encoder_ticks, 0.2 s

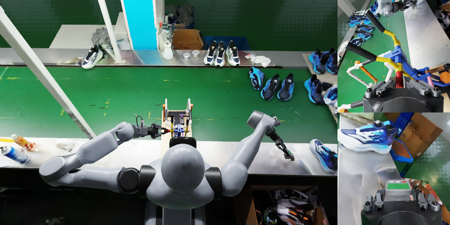R joints 37 55 -155 57 -152 11 66, 304 -748 92, -57 -68 -47, -80 31 51, 58. L joints 142 3 -103 -135 -38 11 30, 353 69 268, 32 -75 -58, -88 -1 -47, 16. Camera -192 33 1330, 54 2 -84, 3 -100 -1
2466,2678,280,2694,314,2177,2803,58,3665,2078,873,511,1613,2176,2393,16

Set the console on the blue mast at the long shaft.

2509,2676,264,2721,306,2173,2811,17,3665,2078,873,511,1613,2176,2393,0
